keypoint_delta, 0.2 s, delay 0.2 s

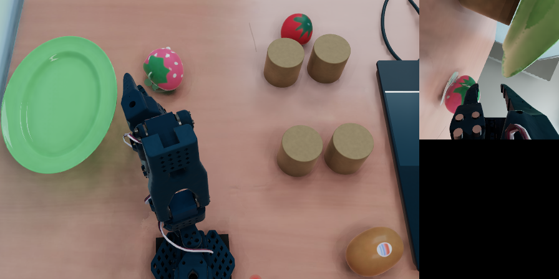R -107 585 382, -36 17 92, -39 -92 2, 29. Camera 650, 0 89 45, 100 0 0

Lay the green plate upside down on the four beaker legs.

R488503495480495494483503491
